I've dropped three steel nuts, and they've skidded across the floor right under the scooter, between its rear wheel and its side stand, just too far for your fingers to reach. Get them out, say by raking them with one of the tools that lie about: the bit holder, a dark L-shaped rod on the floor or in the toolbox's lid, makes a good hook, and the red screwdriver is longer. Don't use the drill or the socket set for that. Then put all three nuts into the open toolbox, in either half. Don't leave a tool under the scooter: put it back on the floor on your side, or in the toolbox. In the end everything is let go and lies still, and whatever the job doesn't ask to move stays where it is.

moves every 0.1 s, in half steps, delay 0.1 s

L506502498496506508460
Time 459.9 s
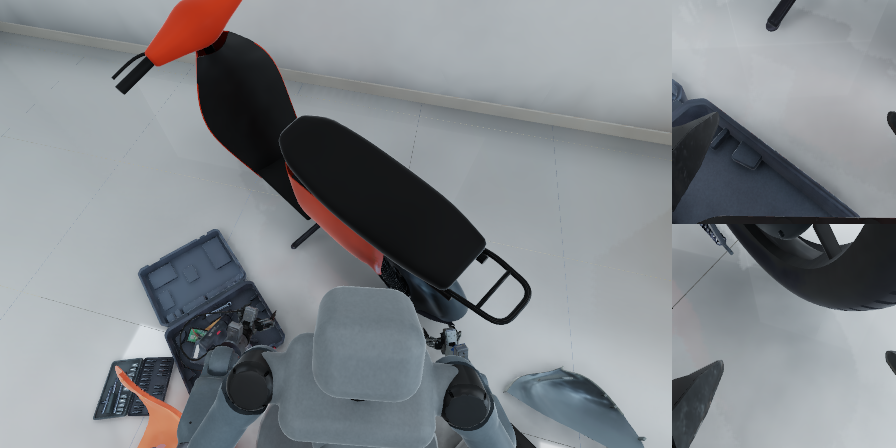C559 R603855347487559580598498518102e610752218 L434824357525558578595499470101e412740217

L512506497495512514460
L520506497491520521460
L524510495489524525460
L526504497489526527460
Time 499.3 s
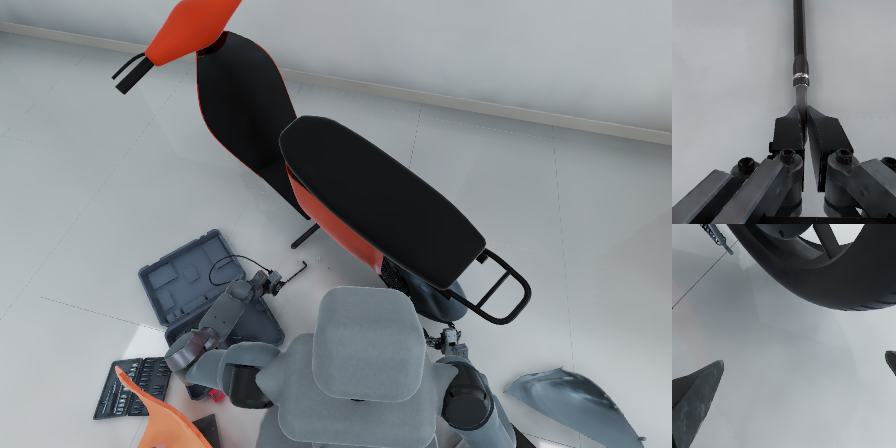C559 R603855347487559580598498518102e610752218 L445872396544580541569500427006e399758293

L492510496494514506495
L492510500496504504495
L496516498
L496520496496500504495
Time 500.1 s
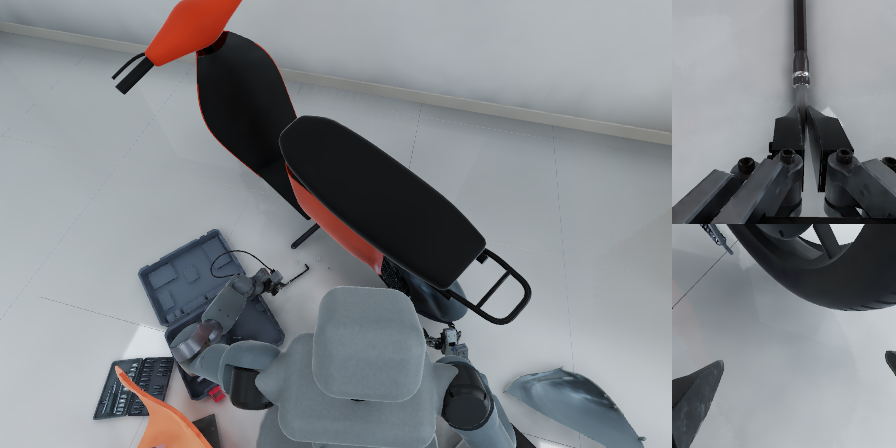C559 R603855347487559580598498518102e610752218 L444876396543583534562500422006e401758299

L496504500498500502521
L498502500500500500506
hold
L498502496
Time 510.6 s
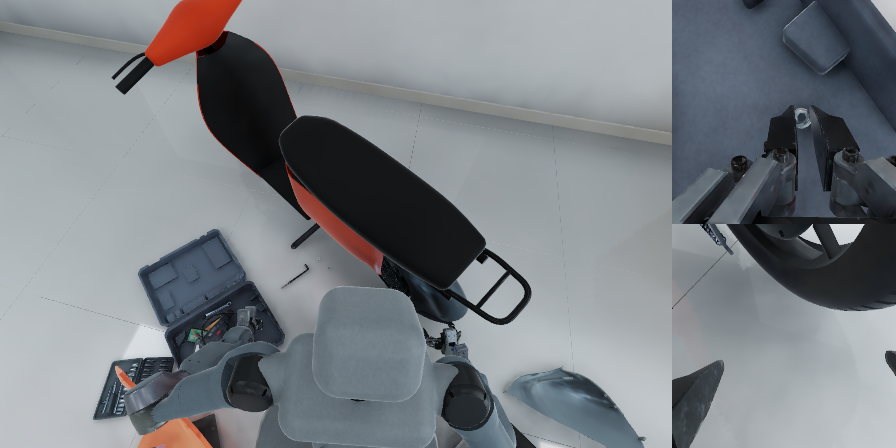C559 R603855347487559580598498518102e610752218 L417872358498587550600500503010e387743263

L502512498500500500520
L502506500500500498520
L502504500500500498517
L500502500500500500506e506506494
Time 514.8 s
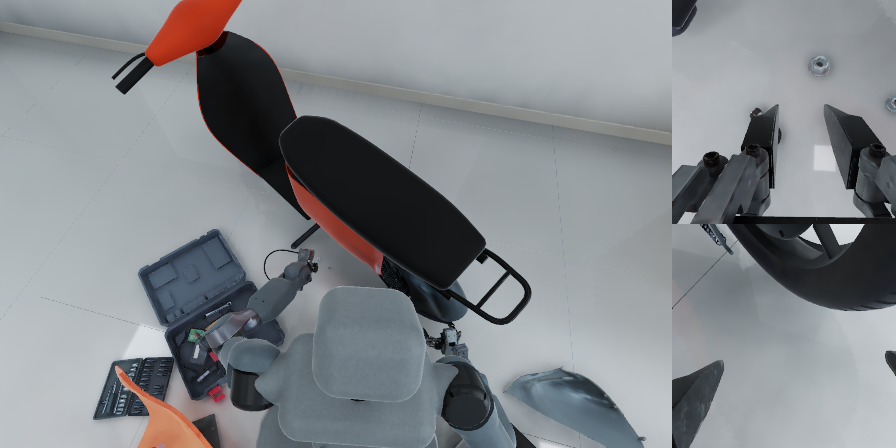C559 R603855347487559580598498518102e610752218 L474867420511584553598499481029e420768309

L518502533502504502500
L515500525
L507502516
L507500514500502500500
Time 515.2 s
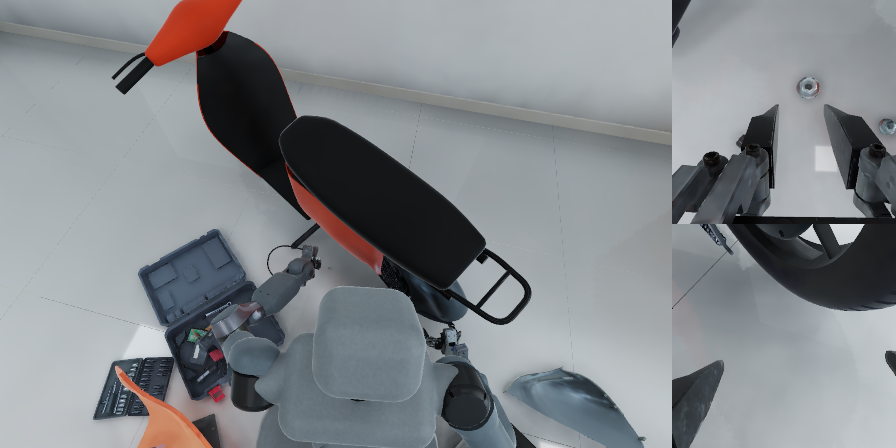C559 R603855347487559580598498518102e610752218 L477868425511584552598500479029e423766316

L509500514e503488522
L509500516e503488524
L505500516502502502500
L505500516
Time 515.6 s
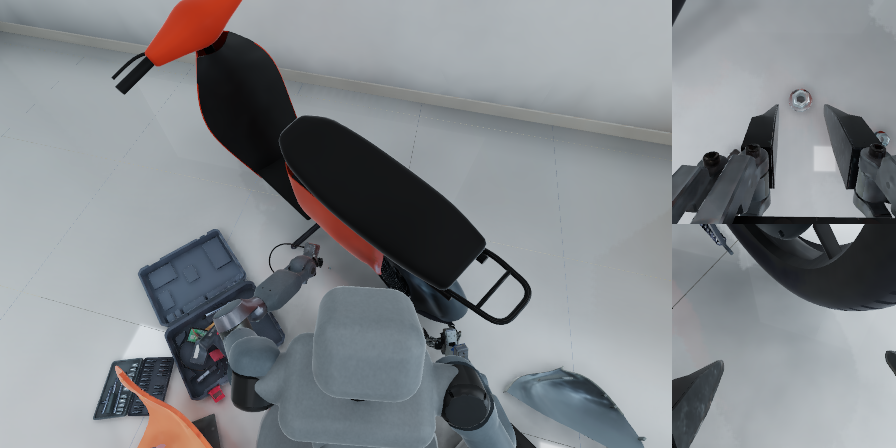C559 R603855347487559580598498518102e610752218 L479869427512584552598499478029e425765319

L507502512
L504498508
L500498504
hold
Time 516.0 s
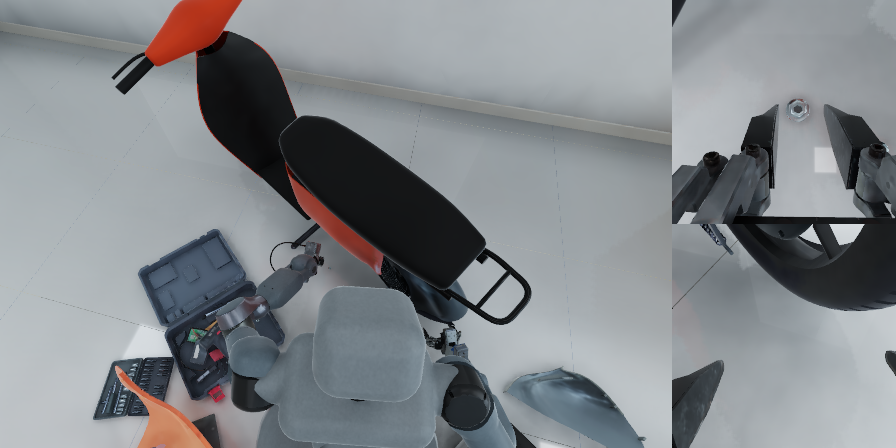C559 R603855347487559580598498518102e610752218 L480869429512584552597500478029e427765321

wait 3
L500510506
L500522508
L502532506
L500534506
L498530504
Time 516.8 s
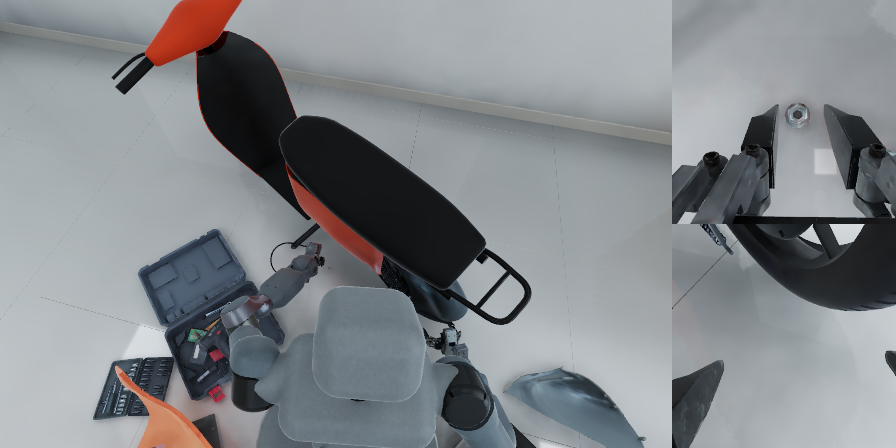C559 R603855347487559580598498518102e610752218 L481873430513584553597499477029e430765322

L496522502
L496516498
L498510498
L500506498500502500470
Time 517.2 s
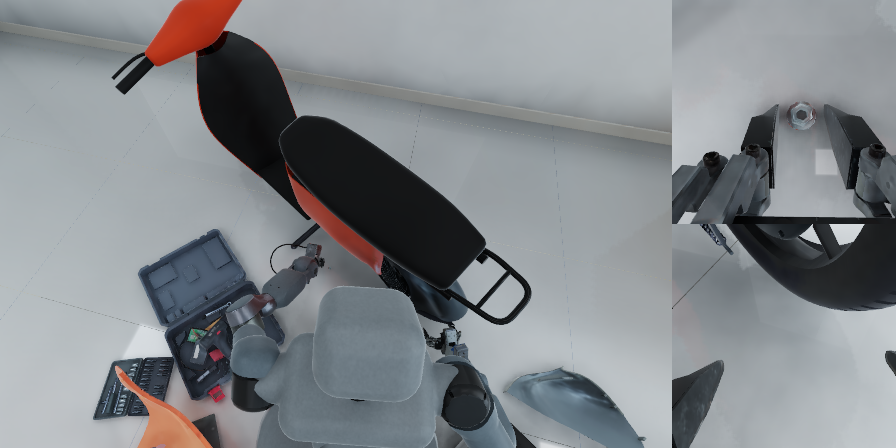C559 R603855347487559580598498518102e610752218 L481877431512584553597500478029e433766323

L500506496500502500470
L500506494498502500480
L498506494498500500484
L498506494498500502484
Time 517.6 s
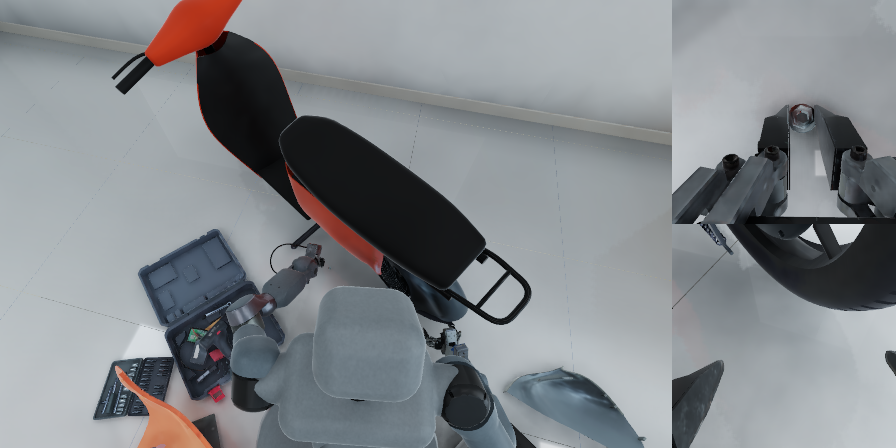C559 R603855347487559580598498518102e610752218 L481877431513584553597499477016e433766323

L498506494498500502484
L498496494
L498488494
L496472494
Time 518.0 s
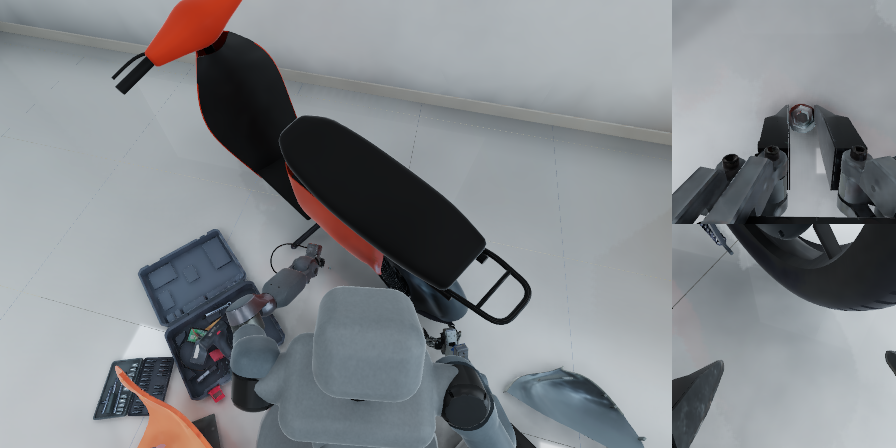C559 R603855347487559580598498518102e610752218 L481877431512584552597500477016e432766323

L494456496
L487448487
L483448477
L491468482e459484488
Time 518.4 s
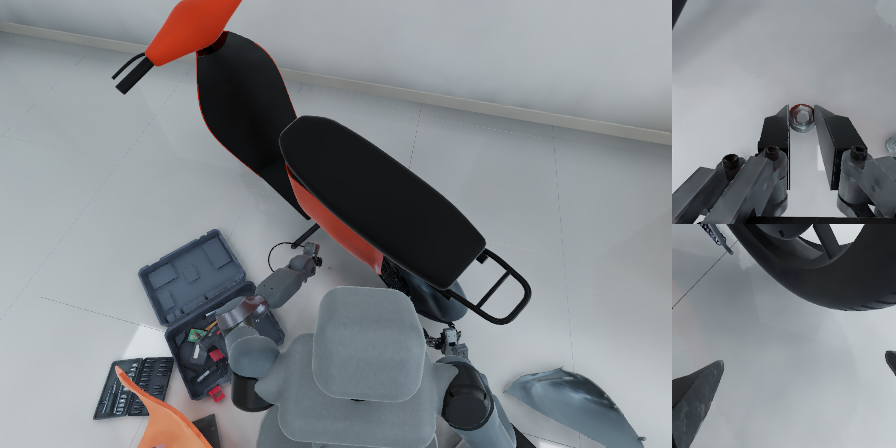C559 R603855347487559580598498518102e610752218 L477870428512585552597501477016e425764321

L504484498e482488501
L508492504
L502492506
L502494504
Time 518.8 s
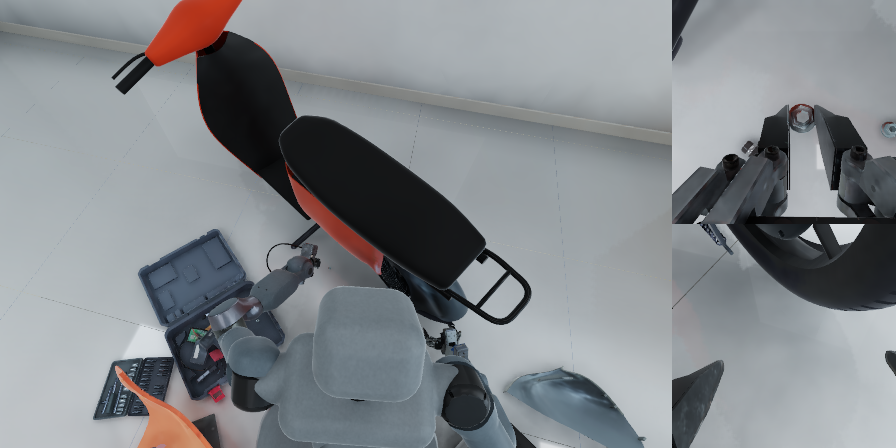C559 R603855347487559580598498518102e610752218 L477868426512585552597500477016e421763319

L502494504
L500496504
L498498504
hold
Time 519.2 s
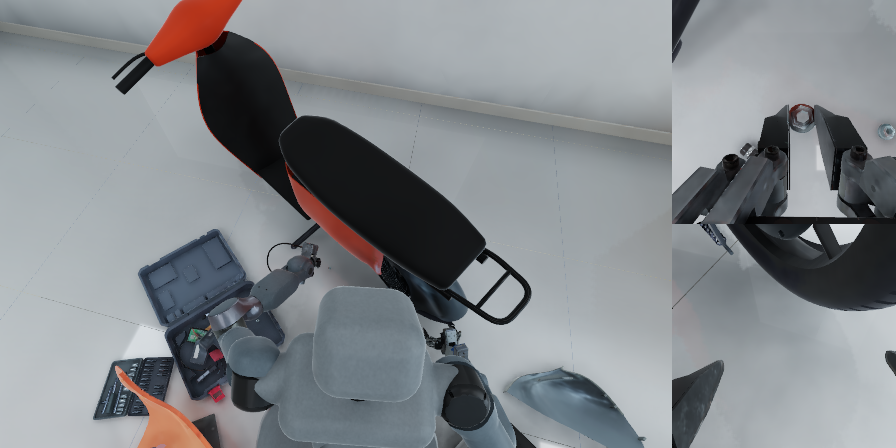C559 R603855347487559580598498518102e610752218 L477867426512584552597500477016e421763319

hold
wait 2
L491498484500498500490
L480496471500496500490
L473496449498494498490
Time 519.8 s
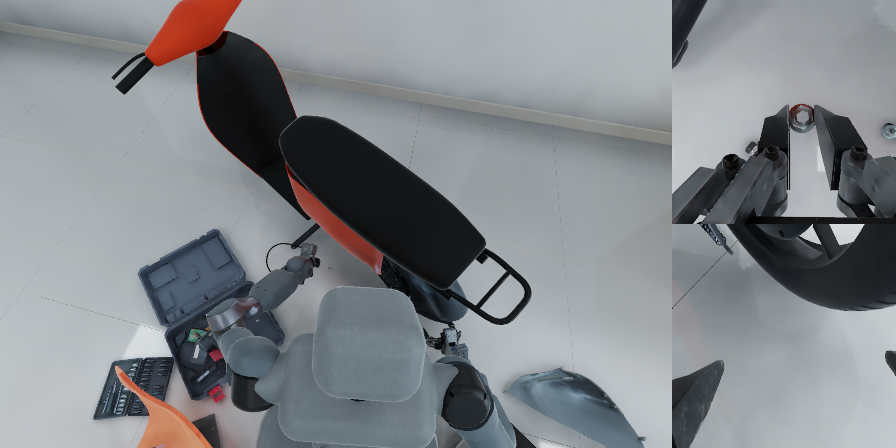C559 R603855347487559580598498518102e610752218 L476866426512584553597500477016e420763319

L471494442498494498490
L468492438500494500490
L470492438500494498490
L472492435498494498490e454482461
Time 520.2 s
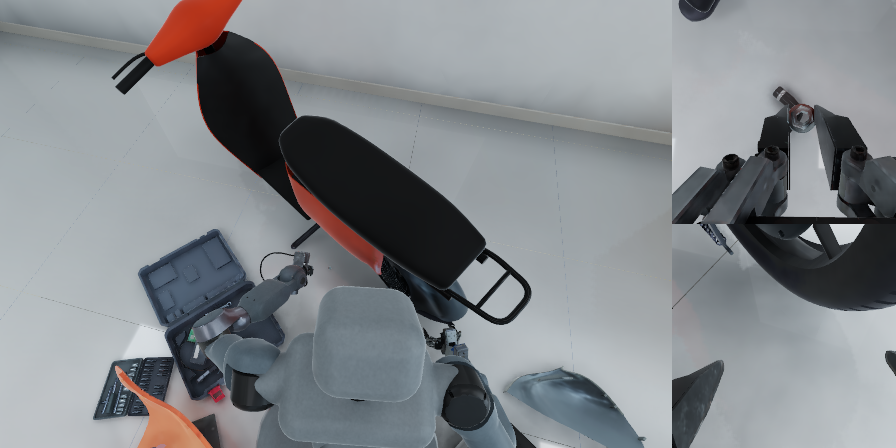C559 R603855347487559580598498518102e610752218 L468865414509585553598500482016e411761309

L468492438498494500490e456480462
L470492438498496500490
L472494431498494498490
L468492436498492498490
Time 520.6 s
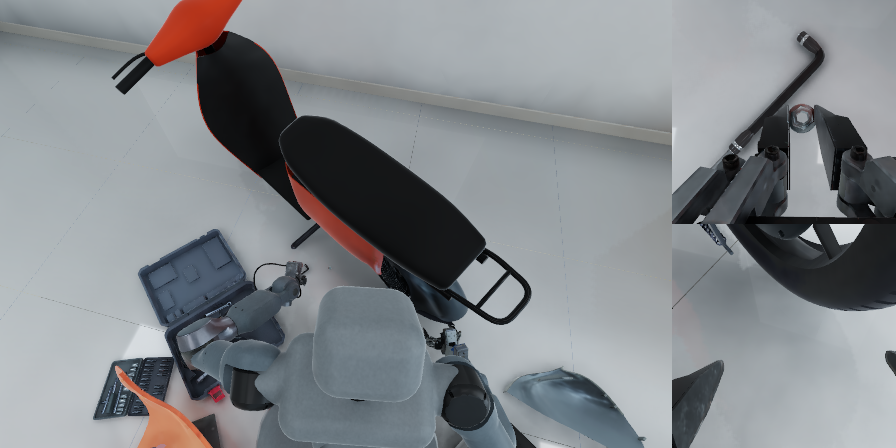C559 R603855347487559580598498518102e610752218 L461864404507585552599500486016e403758303

L470492436498494500490
L468492438498494500490
L468492438498494498490
L466492438498494498490
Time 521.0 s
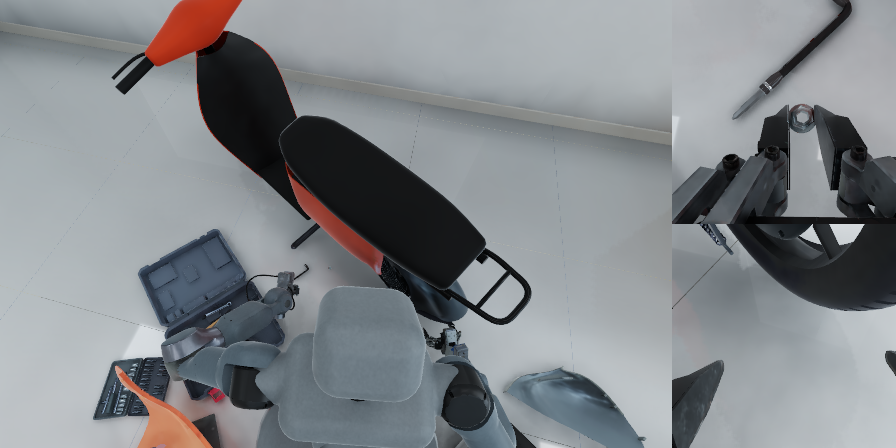C559 R603855347487559580598498518102e610752218 L454862392504586552600500492016e396754294

L466492436498494500490
L468492436498494500490e475476455
L468494436498494500490e476474457
L464494436498492500490
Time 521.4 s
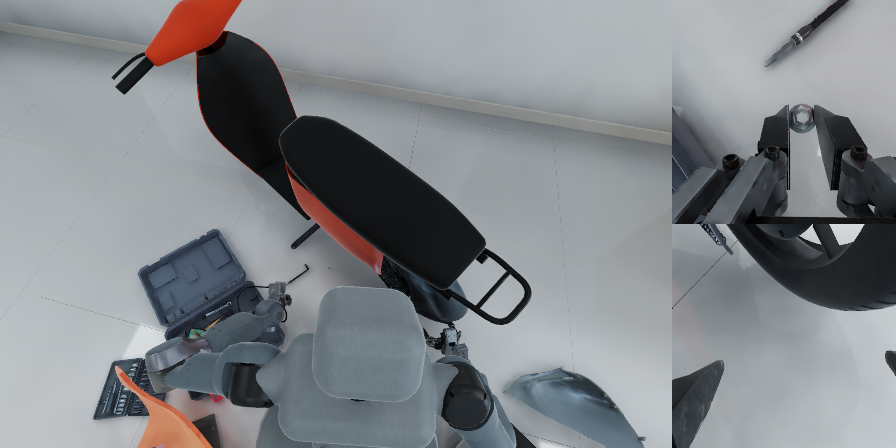C559 R603855347487559580598498518102e610752218 L445861378502586551600500497016e389747286

L464492436496492500490
L462494438498494500490
L461494444
L455498444498498498490
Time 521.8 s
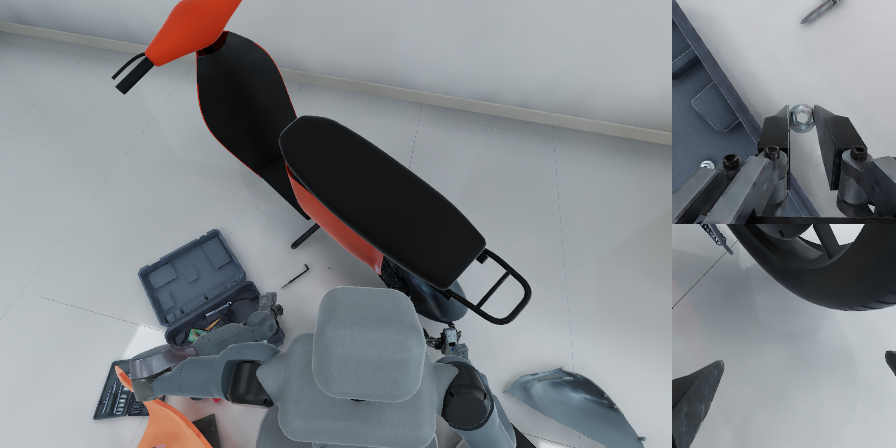C559 R603855347487559580598498518102e610752218 L437859367499586551600500502016e383739280

L451498447
L447502451e481458479
L447508453e485464481
L458530464
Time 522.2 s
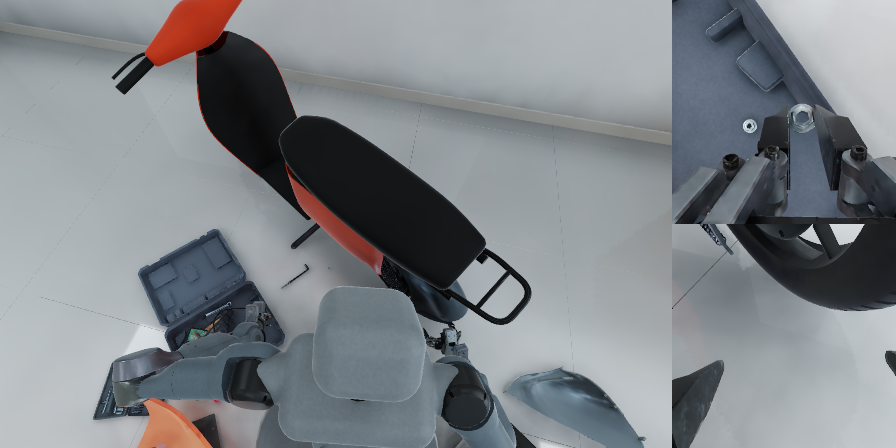C559 R603855347487559580598498518102e610752218 L428859358499586550600500502016e379730277

L469546476
L485540485
L493536488
L498532496
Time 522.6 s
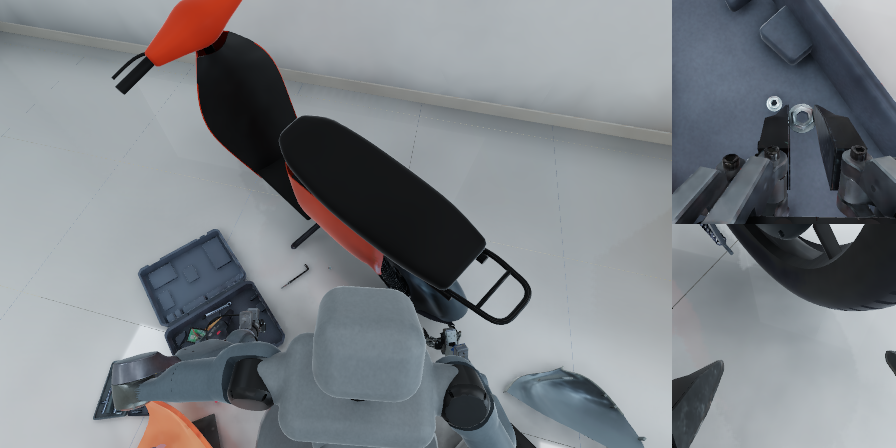C559 R603855347487559580598498518102e610752218 L422865354499587550600500502016e379731275

L502530498
L500524500
L502520498
L502518498
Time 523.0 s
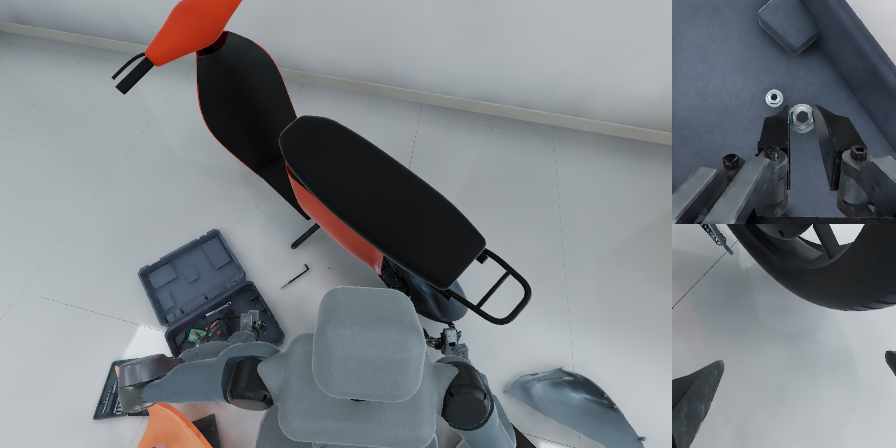C559 R603855347487559580598498518102e610752218 L421870354499587550600500502016e381735275

L502516498
L502516498
L502518498
L504512500
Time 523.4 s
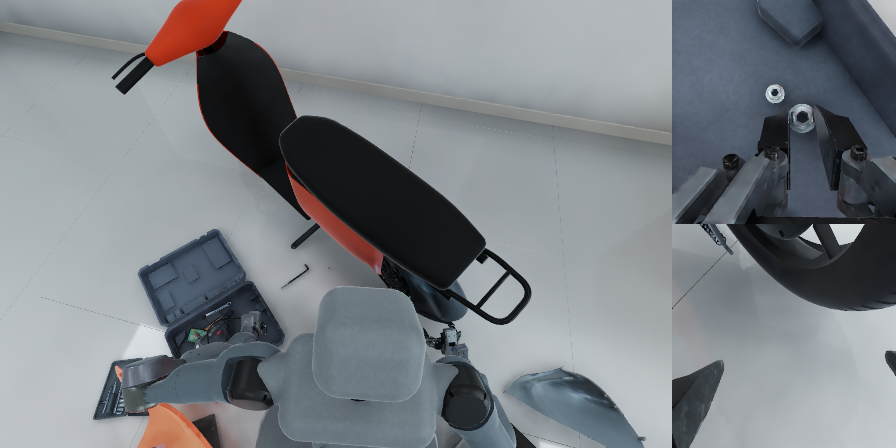C559 R603855347487559580598498518102e610752218 L421873353499587550600500502016e382737274

L502506500500500500514
L502502500500500500514
L504502498498500500513
L504502498498498500505
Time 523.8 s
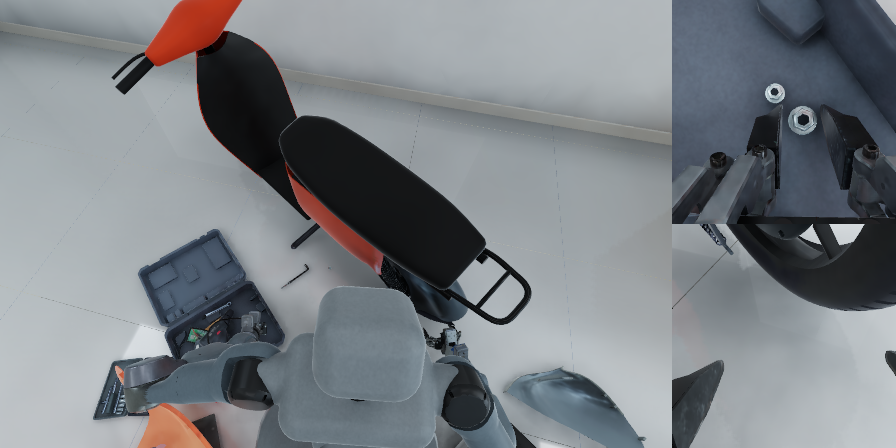C559 R603855347487559580598498518102e610752218 L421874353499587550600500502025e383738274

L504502500
L506502500
hold
hold
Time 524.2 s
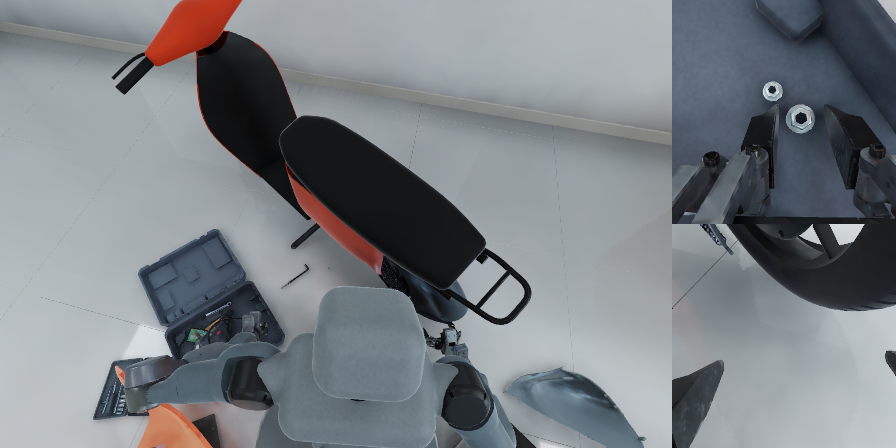C559 R603855347487559580598498518102e610752218 L421875353498587549600500503029e383738274

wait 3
L500482500
L500464500
L500442502
L504432502
L523440515
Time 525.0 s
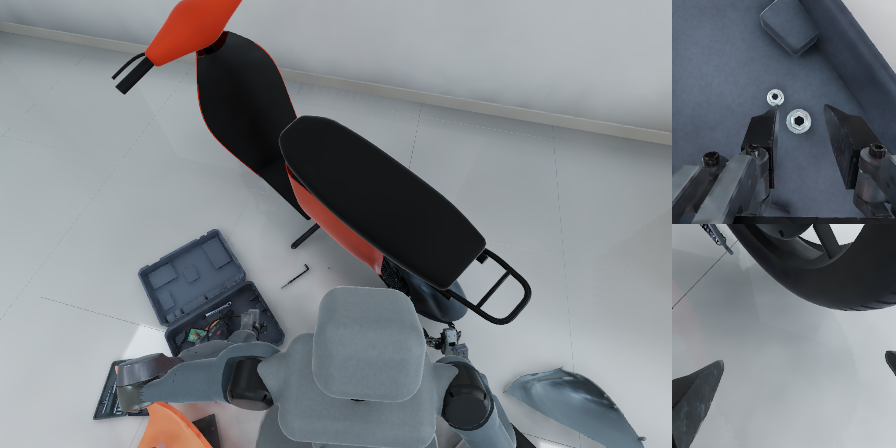C559 R603855347487559580598498518102e610752218 L421867353498587549600500504029e380733275

L540452526
L554472537
L559488547
L563498549502502498500
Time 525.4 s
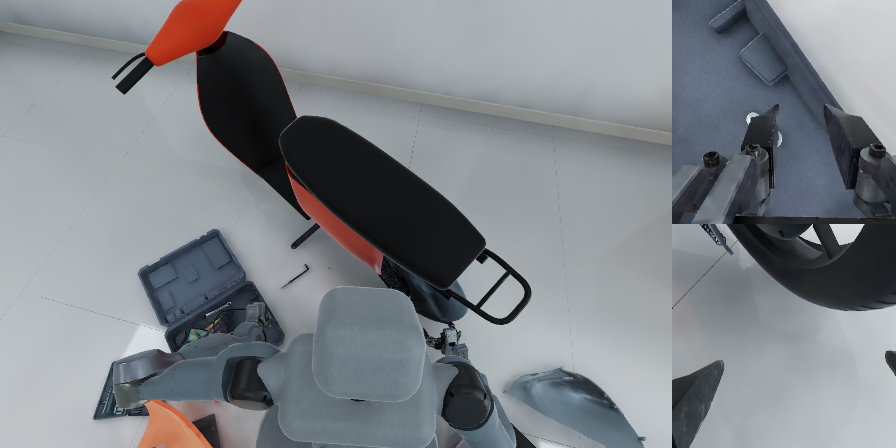C559 R603855347487559580598498518102e610752218 L427859357498587549600501503029e379731276

L557500551504504500500e530558500
L549504549e532556502
L547506547502502500500
L545506554502506500500
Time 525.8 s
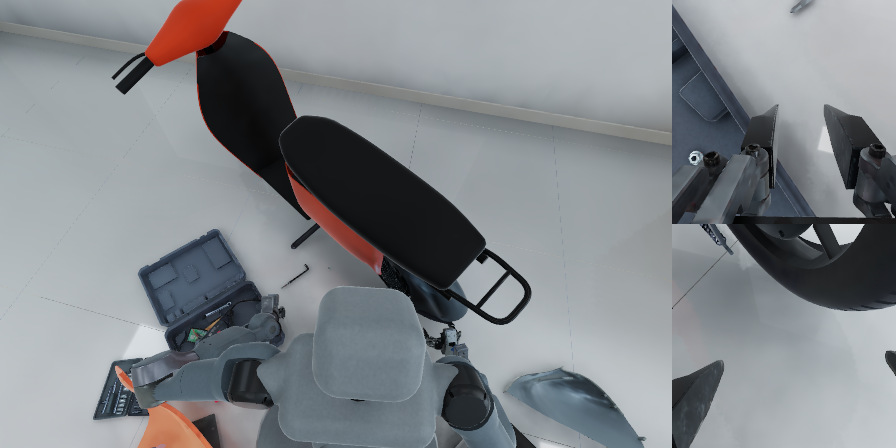C559 R603855347487559580598498518102e610752218 L442860367500587550600500501029e386744278

L547510551502506500500
L547512551502506500500
L547512551502506500500
L545510552502506500500
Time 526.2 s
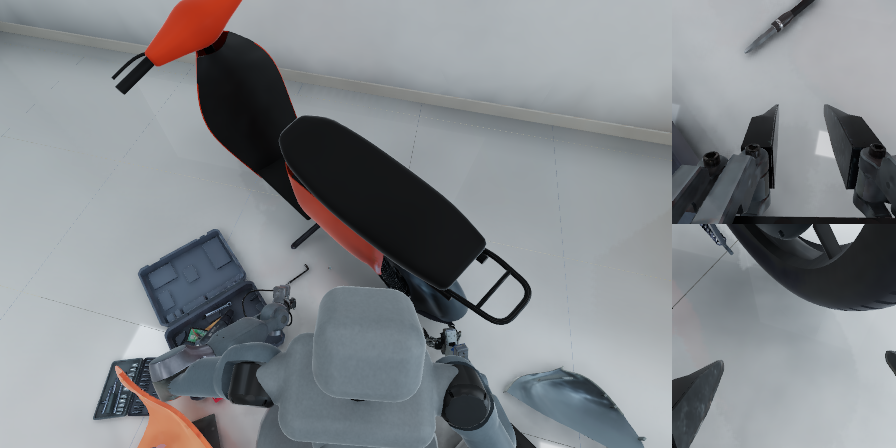C559 R603855347487559580598498518102e610752218 L452861378502586551600500496029e393753283

L547510549500506500500e541540524
L547510549500506500500e544540528
L545510554502506500500
L543510554502506502500
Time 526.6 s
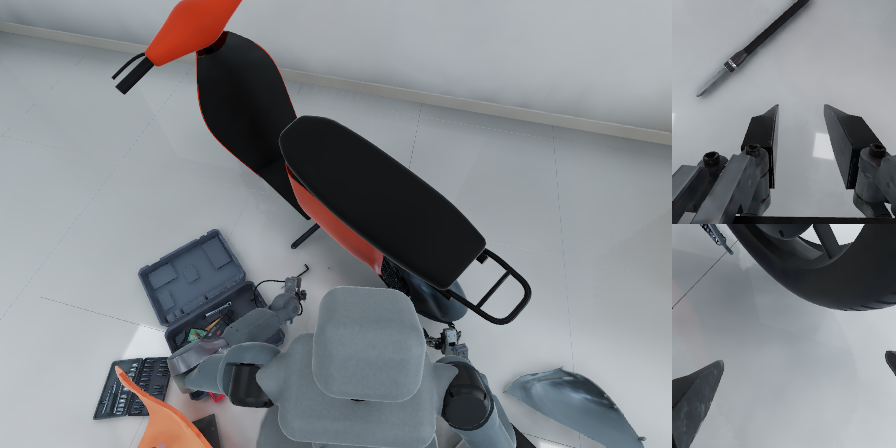C559 R603855347487559580598498518102e610752218 L461863386505586551600499492029e400760287

L547512549502506500500
L549512549502506500500
L545514550500506502500
L547512549500508500500
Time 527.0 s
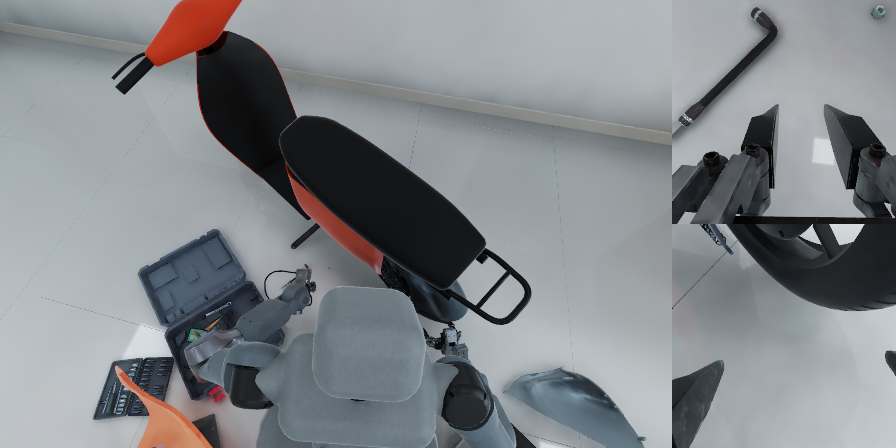C559 R603855347487559580598498518102e610752218 L473865398507585552599500487029e409766296

L545512552502506500500
L541514550502506502500
L545514544500506500500e537502552
L524508529e520494541
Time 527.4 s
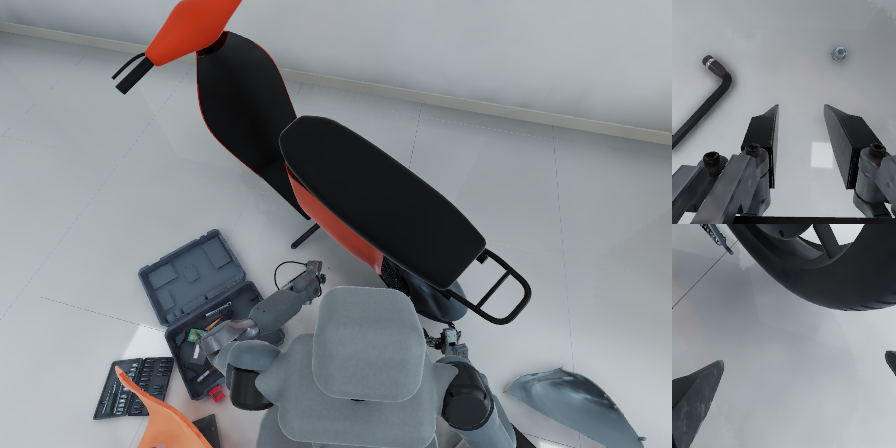C559 R603855347487559580598498518102e610752218 L483867407511584552598499482029e418769305

L516506527500504502500
L519510525
L523508525502504500500
L517506519
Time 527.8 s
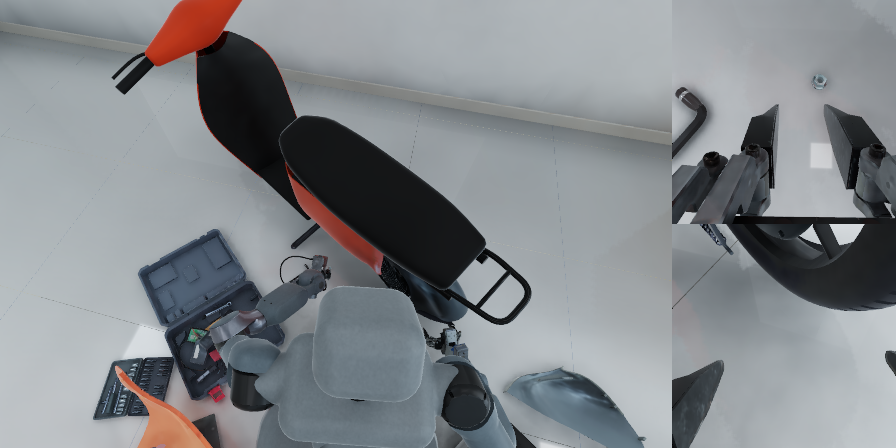C559 R603855347487559580598498518102e610752218 L488867412511585552598499480029e422768311

L505508512
L509504510e507492522
L507504510500502502500e505490524
L505504512
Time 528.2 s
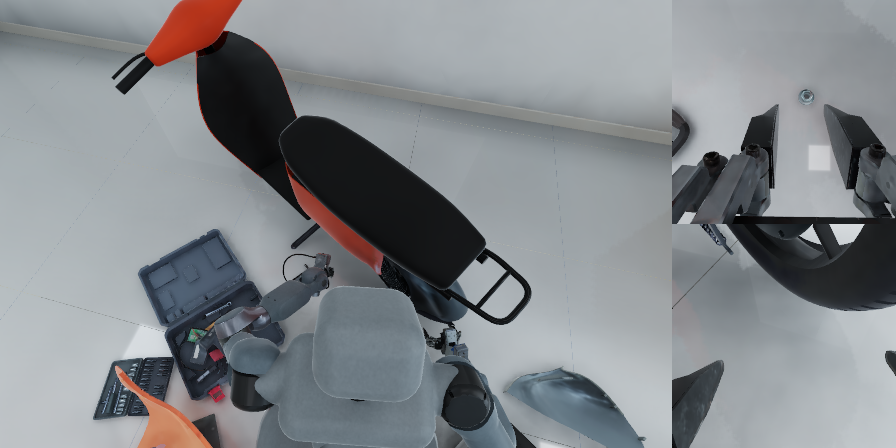C559 R603855347487559580598498518102e610752218 L491868415513584553598499479029e425768314

L505506512
L511506509
L507504510
L502502506
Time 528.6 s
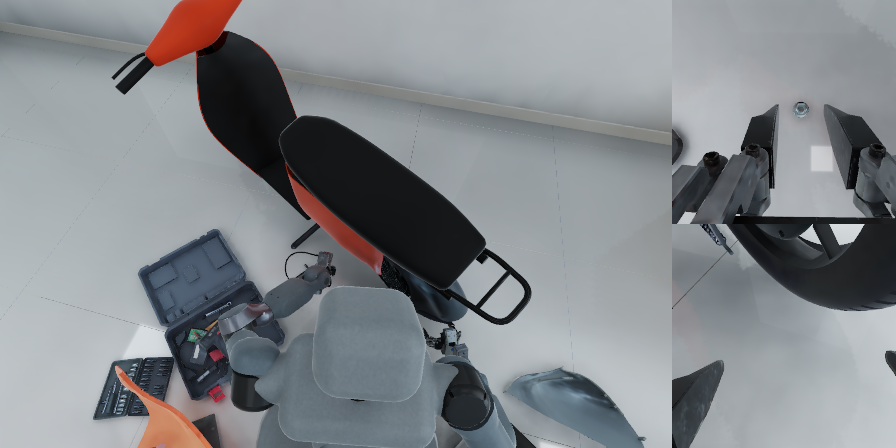C559 R603855347487559580598498518102e610752218 L493868417512584553597500478029e427767317

Le496492508
L498504498e494494506
L492502500
L490504501
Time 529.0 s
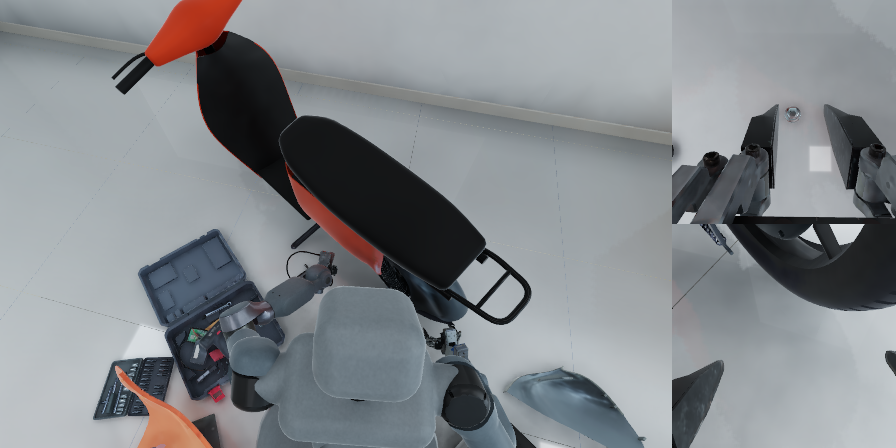C559 R603855347487559580598498518102e610752218 L495868418513584553597499477029e428767318

L492502500
L494502500
L496502500
hold
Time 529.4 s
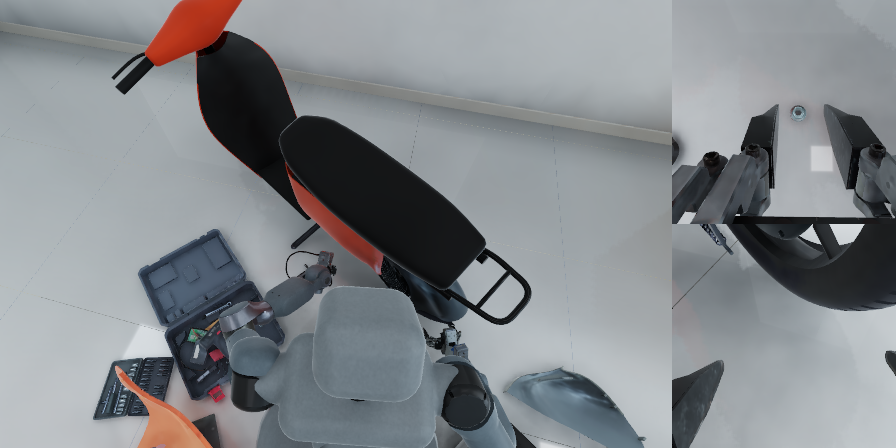C559 R603855347487559580598498518102e610752218 L494869418512584553597500477029e427767318

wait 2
L500512502
L502522506
L504532504
L506532504
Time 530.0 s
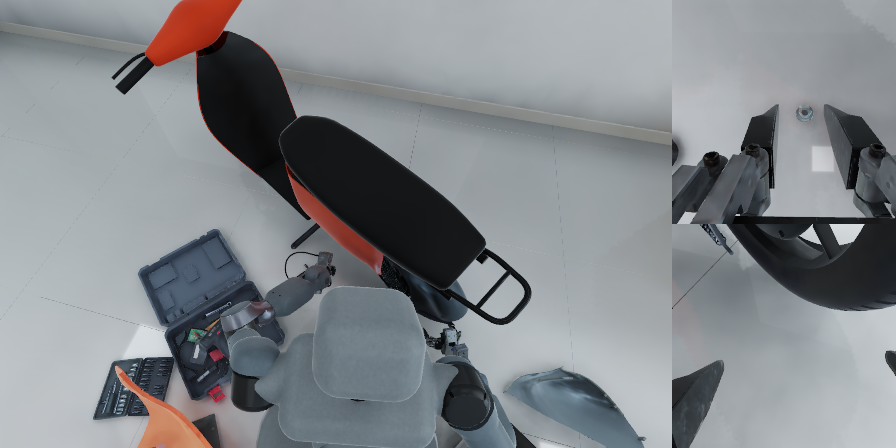C559 R603855347487559580598498518102e610752218 L493872419512584553597500478029e429767319

L502530502
L504524502
L504514500
L504510498
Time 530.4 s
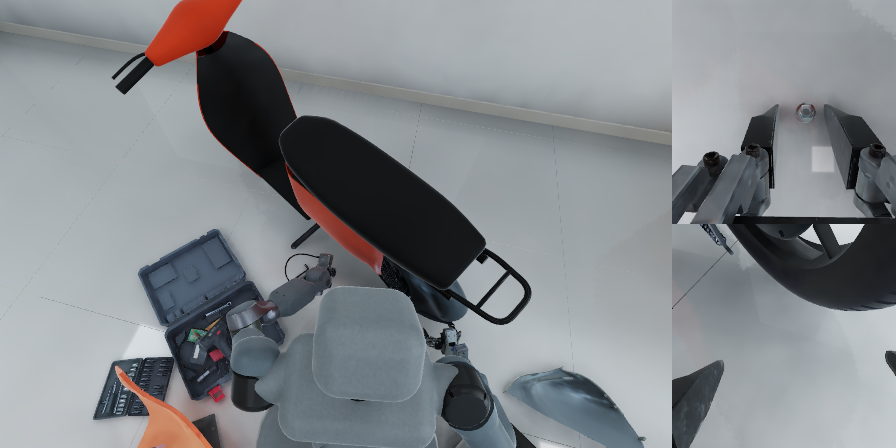C559 R603855347487559580598498518102e610752218 L494877419512584553598500478029e432768320

L504506496500502500470
L504506494498502500470
L502506494498502500480
L502504496498502500490
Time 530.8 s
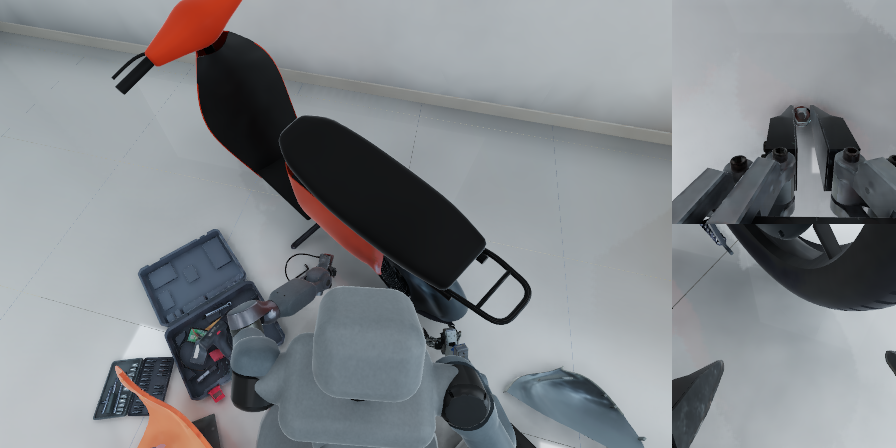C559 R603855347487559580598498518102e610752218 L494877420512584553597500477011e433768320

L500504496498500500490
L500504496500500500490
L500496496
L500488496
L496470494
